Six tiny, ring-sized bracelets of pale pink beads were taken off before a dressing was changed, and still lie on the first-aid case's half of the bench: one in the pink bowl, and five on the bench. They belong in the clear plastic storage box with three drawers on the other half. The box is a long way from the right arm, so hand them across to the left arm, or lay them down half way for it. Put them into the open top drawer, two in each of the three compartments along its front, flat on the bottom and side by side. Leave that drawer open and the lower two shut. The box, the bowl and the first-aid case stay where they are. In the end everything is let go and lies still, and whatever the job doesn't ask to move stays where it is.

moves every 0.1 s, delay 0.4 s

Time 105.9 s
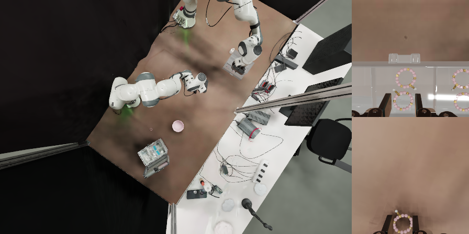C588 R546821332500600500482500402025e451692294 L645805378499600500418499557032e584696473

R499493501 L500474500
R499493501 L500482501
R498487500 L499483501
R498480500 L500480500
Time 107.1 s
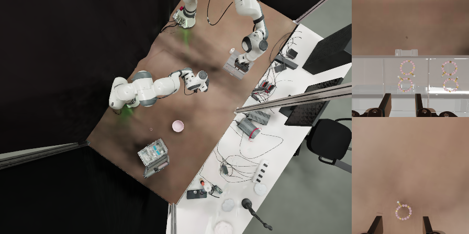C588 R547810331500600500481500402051e448687294 L645791378499600500418499557033e581691475

R499502501
hold
R499502501
hold
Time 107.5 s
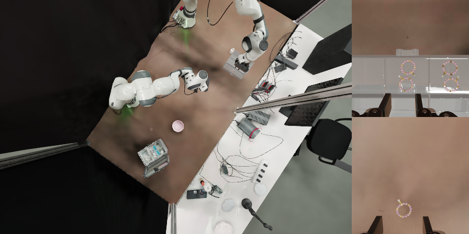C588 R546809331500600500481500402051e447686294 L645790378499600500418499557033e582691475

hold
hold
hold
R492500492 L490501496500500500522
R484500485 L481502492500500500522
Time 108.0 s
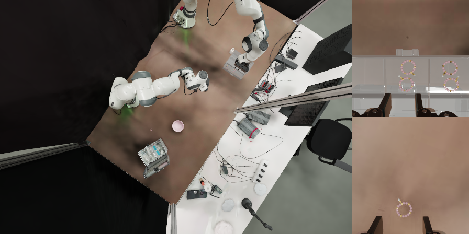C588 R546809332500600500481500402051e447686294 L645790378499600500418499557033e581691474

R476499478 L471503487500500499519
R474499477 L470503487500500499509
R473499478 L470503488
R474499478 L471504488
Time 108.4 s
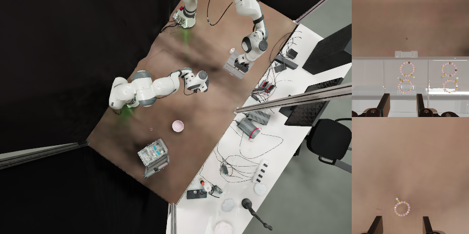C588 R543810329500600500481500402051e445684293 L642791376499600500418499557045e580690474

R474499478 L472504488
R473499478 L471504488
R473499478 L470504488
R474499478 L470504488
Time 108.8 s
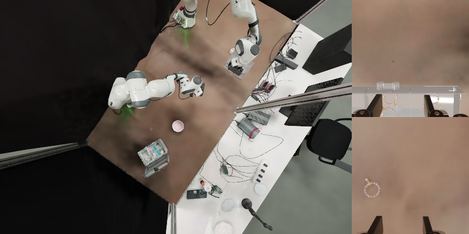C588 R533809318500600500481500402051e438677290 L629792370499600501418499557054e577688471

R474499478 L471505488
R474500479 L472506488
R473499478 L472506488
R474499478 L471507487
